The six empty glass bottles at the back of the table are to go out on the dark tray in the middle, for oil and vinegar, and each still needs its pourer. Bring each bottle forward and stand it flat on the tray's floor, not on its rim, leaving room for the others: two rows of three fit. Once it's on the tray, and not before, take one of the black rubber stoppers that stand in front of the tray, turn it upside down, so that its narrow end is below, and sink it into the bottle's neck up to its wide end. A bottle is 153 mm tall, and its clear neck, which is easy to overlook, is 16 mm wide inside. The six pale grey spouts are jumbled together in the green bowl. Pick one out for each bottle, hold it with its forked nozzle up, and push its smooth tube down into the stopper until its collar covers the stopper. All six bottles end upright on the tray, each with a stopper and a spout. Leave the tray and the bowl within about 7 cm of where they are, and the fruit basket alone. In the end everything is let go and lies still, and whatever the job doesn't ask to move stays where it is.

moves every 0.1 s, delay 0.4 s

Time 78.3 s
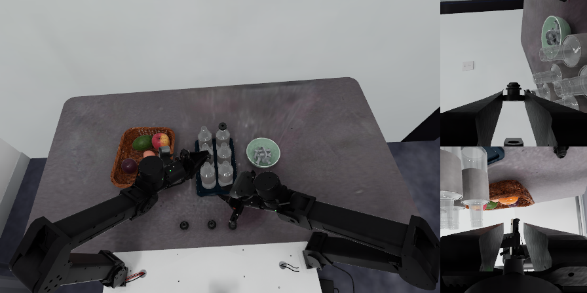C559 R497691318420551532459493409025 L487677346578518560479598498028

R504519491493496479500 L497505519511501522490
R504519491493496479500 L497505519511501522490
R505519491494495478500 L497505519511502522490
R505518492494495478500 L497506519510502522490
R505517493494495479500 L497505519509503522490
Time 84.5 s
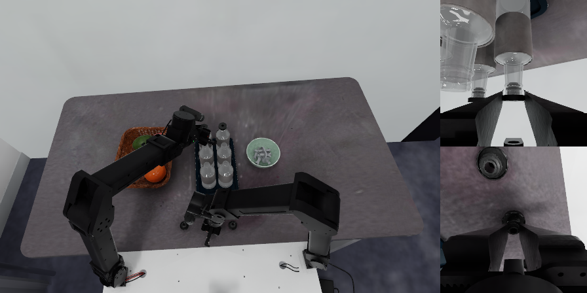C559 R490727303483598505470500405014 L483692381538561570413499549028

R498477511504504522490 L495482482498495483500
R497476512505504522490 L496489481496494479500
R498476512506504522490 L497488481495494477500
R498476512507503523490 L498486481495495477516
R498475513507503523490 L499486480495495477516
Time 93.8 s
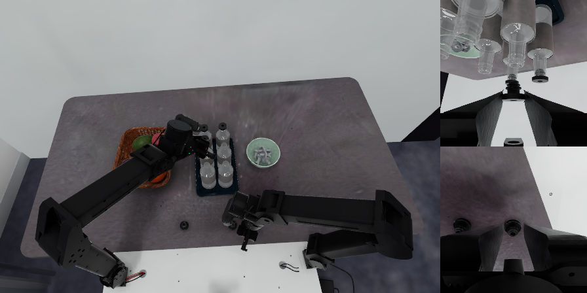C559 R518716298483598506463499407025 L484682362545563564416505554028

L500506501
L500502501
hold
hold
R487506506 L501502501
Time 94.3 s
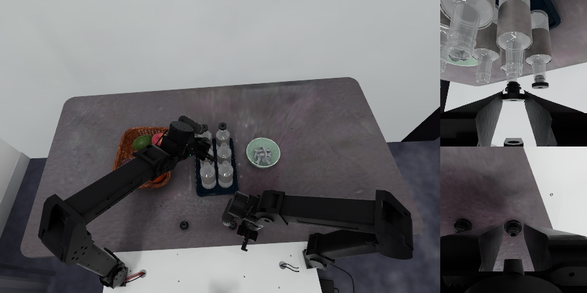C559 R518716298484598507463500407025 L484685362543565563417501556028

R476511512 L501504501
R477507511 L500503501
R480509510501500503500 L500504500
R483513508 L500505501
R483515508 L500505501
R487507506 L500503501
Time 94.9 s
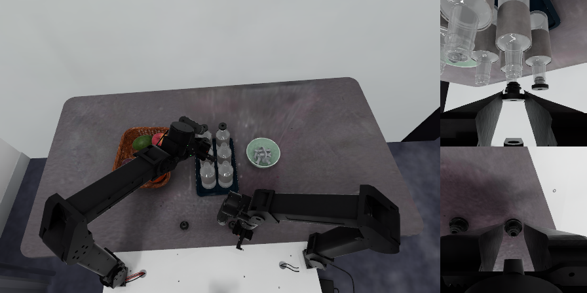C559 R514719299486599506462500407025 L484686362543565563417500556028

R492507504 L500504500
R495508503 L500506500
R497510502 L500506500
R499506501 L500506501
R499503501 L500507501
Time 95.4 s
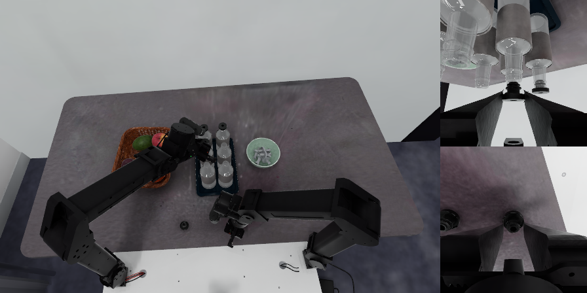C559 R509725302485599506462500408025 L485688362543565563418500557028

R498501501 L500508501
R498501501500499501474 L500508500
R499501501500499501474 L500508500
R499500501500499501486 L500506501
R499500500500499500487 L500503501
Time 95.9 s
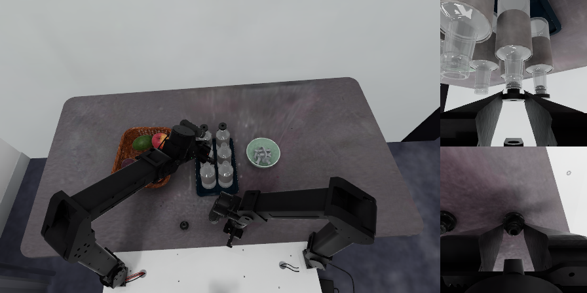C559 R508727302484599507462500408025 L485690362543565563418500557028

R499500500500500500487 L499503500
L499504499
L499504499
L499503499
L498504499
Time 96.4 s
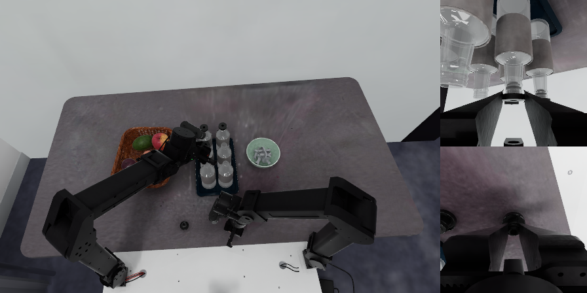C559 R508728302484598507462500407013 L485692362543564563417500556028

L499503499
L499503499
L498503499
L499503499
L499503499
L499503499
L499503499
R499489501501500504490 L499503499500500501514
R499477502501500507490 L499503499500500501514
R498473505503502513490 L495493494499499498512
R499477506503503515490 L494473492501498494500
R497478509504504518490 L495473490500496487500
R494477511505504520490 L498478490498494482500
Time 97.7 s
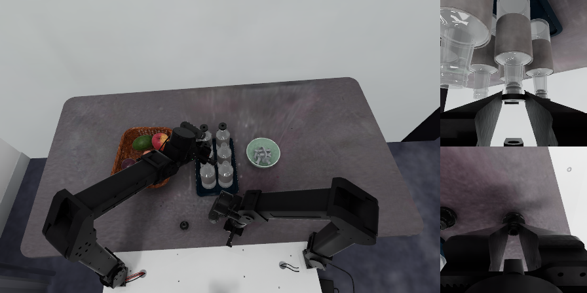C559 R507725303480598508462499407013 L484694362543565563418500557034

R493476512506504521490 L500484490496493478500
R492476512507503521490 L501481491497493476500
R492475513508503521490 L502480490497493476516
R492475513508503521490 L502480489496493476516
R491475514509502521490 L501480489496494475509
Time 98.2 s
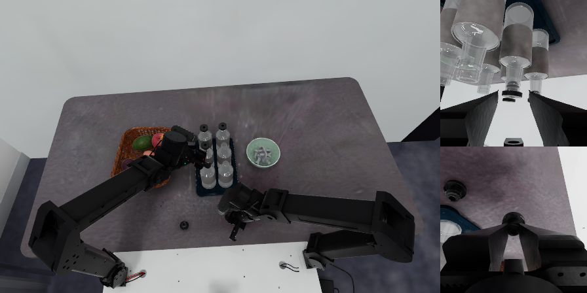C559 R505713307455588515458494410013 L480690356546563562415512551040

R491474514509502521490 L500481489496495475500
R491473514510502521490 L501481488495495476500
R491472514511502521490 L501480487495496476500
R491472515512501521490 L501481487495497476500
R492471515513501521490 L500481487494497476500
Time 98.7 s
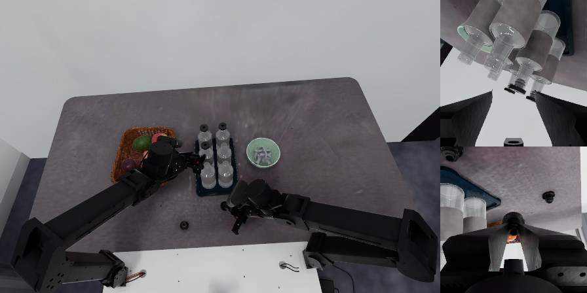C559 R502703312430566526456489411013 L479687349558552563419543539056

R492470514514500521490 L500481486494498476500
R492469514514500520490 L500481486494499476500
R492469514515500520490 L500481485493500476500
R492469514515500520490 L499480484493500476500
R492470513516500519490 L499480483493501476500
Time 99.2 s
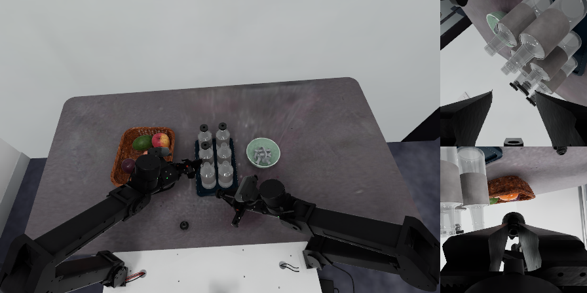C559 R497692318414536536458489410013 L478685342569539561435572527056

R492469512516500519490 L499481483493501477500
R490476510513499514490 L499480483492503478500
R487481509510499510490 L498480482492504478500
R491487506506499506490 L498481481491505478500
R498493502503500503490 L499481480491505478500
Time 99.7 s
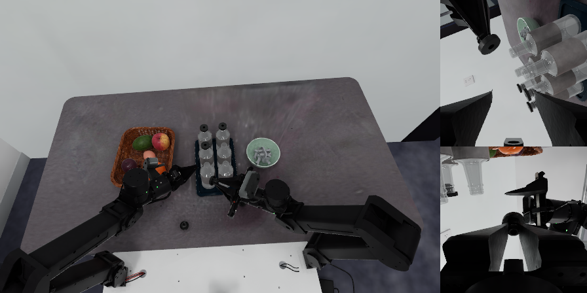C559 R492682325408502540460495409013 L476683334578523558463592514056

R501497500 L503481484493506481500
L507481488495507484500
L506483493499505490500
L503486496502503494500
L501488498503501497500
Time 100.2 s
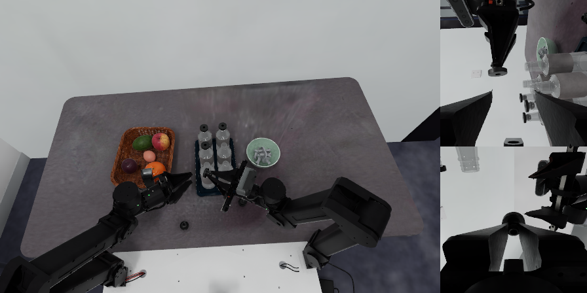C559 R488676328409487538461500408013 L476681326586508551492600497056

L501489498504501497500
L501490498504501498500
L501490499504501498500
L510492503503501498500
L517494507
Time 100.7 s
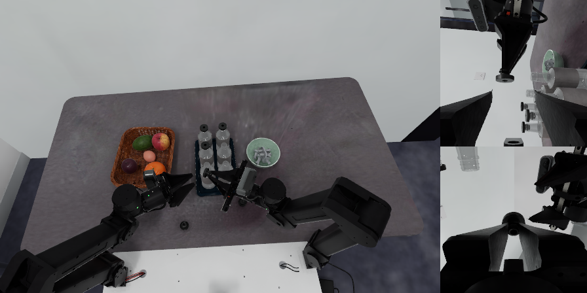C559 R488676328409487538461500408013 L477679324588503547501600492056

L516495508
L512496508
L511496507
L509497506
L508497506
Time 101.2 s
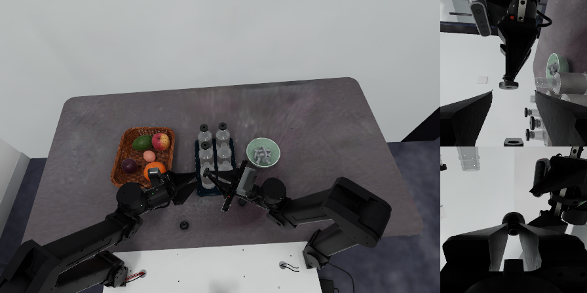C559 R488676328409487539461500408013 L481677325589501545502600494056

L504498504
L504497503
L506497504
L507497505
L505498504
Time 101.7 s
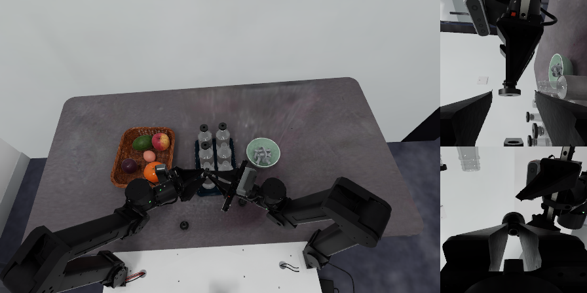C559 R489676328409487539461500408013 L486677327589500545502600494056

L503498502
L501497502
L500497502501499500460
L500498501500499500460
L500499501500499500460
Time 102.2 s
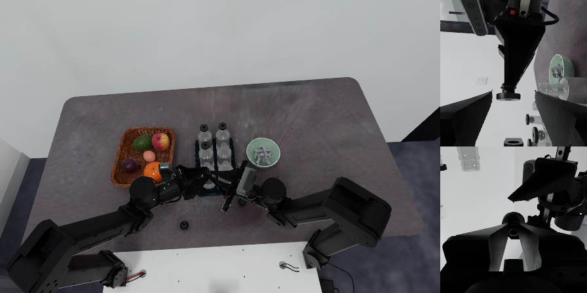C559 R489676328409487539461500408013 L488677329589501545502600494056

R500498500 L500502501500499500473
R499498500 L500501501500499500473
L500500501500499500473
hold
R499498499
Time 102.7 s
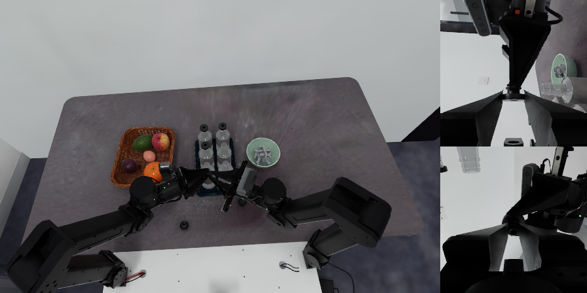C559 R489676328409488539461500408013 L488676329589500546503600495028

hold
hold
hold
R500499500500499500514
R500499500500499500513
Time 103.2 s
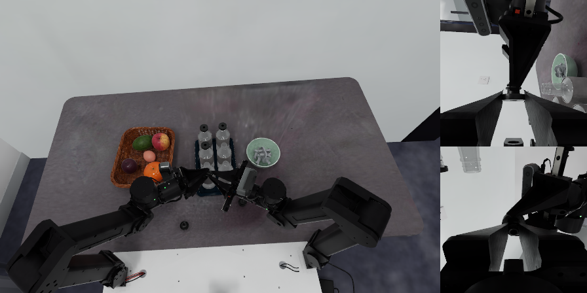C559 R489676328409488539461500408013 L489676329589499546503600495028

R500499499500499500511
R501504501 L500497498
R501504501 L500497498
R501504501 L500498499
R501504501
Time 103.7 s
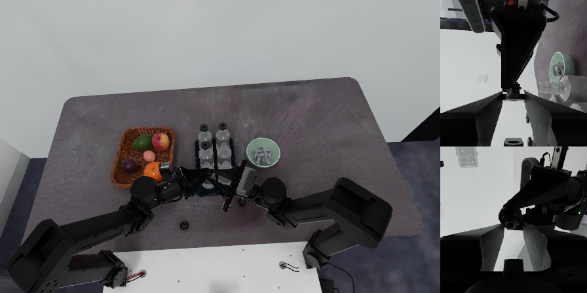C559 R488675327408486537462501407024 L488677330588501547502600494028

R511505497498502498500
R522505492496503496500
R525505491492504492514 L502500501504501505490
R522508492488505488514 L503501503508502510490
R522513493485506485509 L505501505513502514490
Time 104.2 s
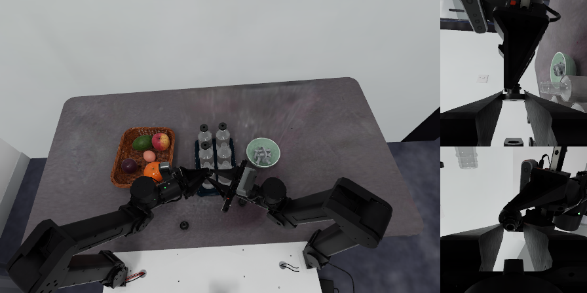C559 R489676327408487538462501408025 L488677329588500547503600495028

R522516493484506483500 L506504505514503516490
R522513493485506483500 L506505505515504517490
R523512492485505483500 L506504505515505517490
R524511491486505483500 L506504505515505517490
R525509491487506484500 L506504505515506517490
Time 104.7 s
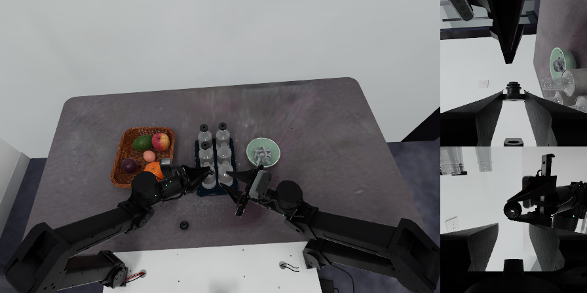C559 R500676324411504545454496411039 L490676331589506545491599505028

R526508492487506483500 L506505505515507517490
R526507492488506483500 L506505505515508516490
R526506492489506484500 L505504505516508516490
R526505491489506484500 L505504505516509515490
R526504491490505483500 L505503505515510515490
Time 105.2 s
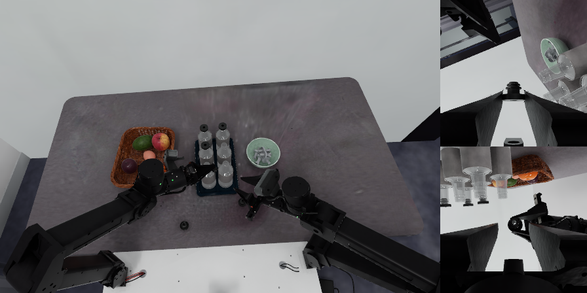C559 R511680321421537549445492417039 L492677333589520541467590527028

R526504491490505483500 L505504505515510515490
R524504492491504484500 L505503505515511514490
R522503492492504486500 L506504504514511514490
R513501495496502492500 L506504504514512514490
R506499498499501497500 L506504504514513513490
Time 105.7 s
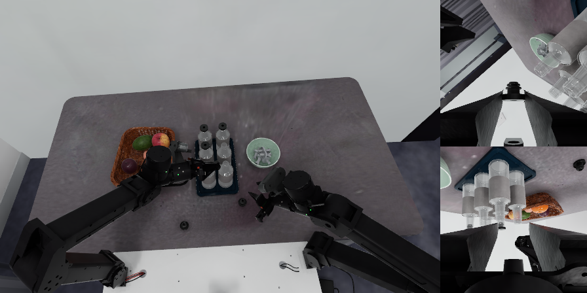C559 R523682317439564547436496423039 L495678336588533535453572551028

R500497500 L505504504514514513490
R499496501 L505504504514515512490
R499495501 L505504504513515511490
R499495501 L505505503513515511490
R499497501 L505504503513516510490
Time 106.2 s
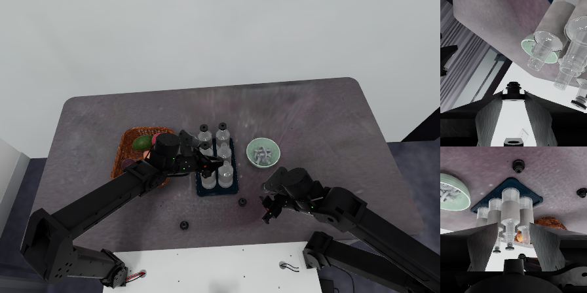C559 R530684315453577543433500426039 L498679339585544528451548573028

L505504503513517510490
L505505502512518509490
L505506502511518509490
L504507501511518508490
L503508500511518507490
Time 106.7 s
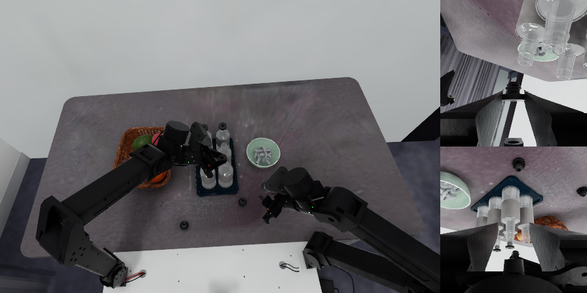C559 R530684315452576544433500426039 L500680342582554519464523590028

L502509499507513505490
L500509498503508503490
L500509497501504502490
L501508498500504501490
L501508498500503501490
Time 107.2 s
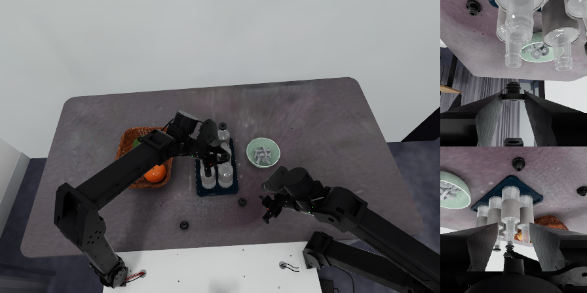C559 R530683315452576544433500426039 L503682345578562509486502599028

L501505498
L500502498
L500502498
L500501498
L501501498
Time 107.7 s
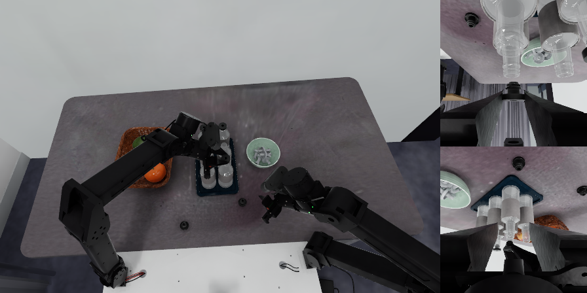C559 R530683315452576544433500426039 L503685345576564507493498600028

L501501498
L500501498
hold
hold
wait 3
L501501500
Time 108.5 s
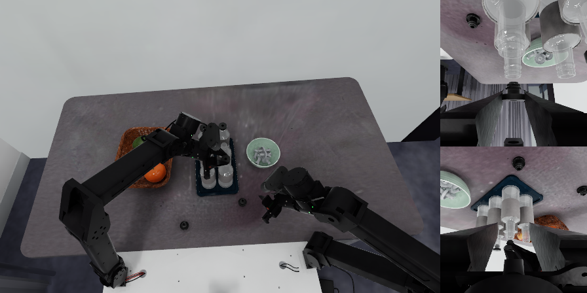C559 R530683315452576544433500426039 L503686344576564506493499600028

L501502499
L501504499
L501506499
L501508500
L501509501
L501509500
L500508500
L500507500
L500508500
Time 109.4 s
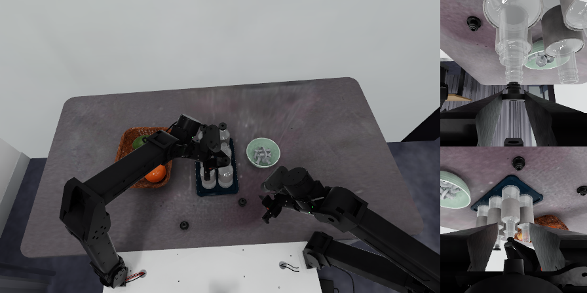C559 R530683315452576544433500426039 L503688344576564505494499600028

L500509500
L500507500
L500504500
L499504500
L499504500
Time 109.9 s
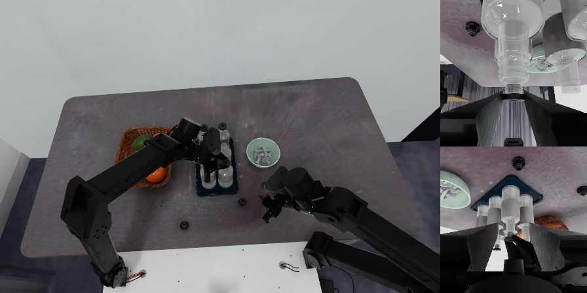C559 R530683315452576544433500426039 L503692344576564505494499600028

L499504500
L499504500
L499503500
L499503500
L499503500
L499503500
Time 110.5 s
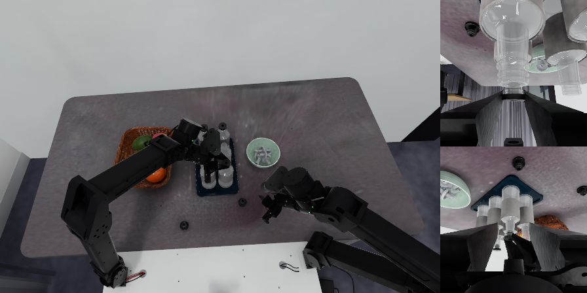C559 R530683315452576544433500426039 L503692344577563505494499600028

L499503500
L499503500
L499503500
L499503500
L499502500
L499502500
L499502500
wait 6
L499501500500500500514
L499501500500500500514
L500501500500500500512
L506486501502502495500
L507482501503502494500
L505487500502502495500
L503494500500501497500
L493487500499497499500
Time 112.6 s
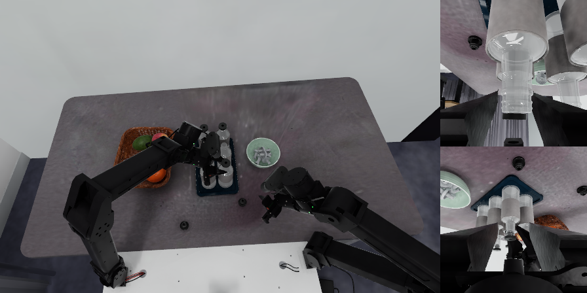C559 R530683315452576544433500426039 L501697344573568505492501600041

L483478500498493499500
L475478499495487499500
L472488499492483499500
L471495500490481499500
L471494501491480498500
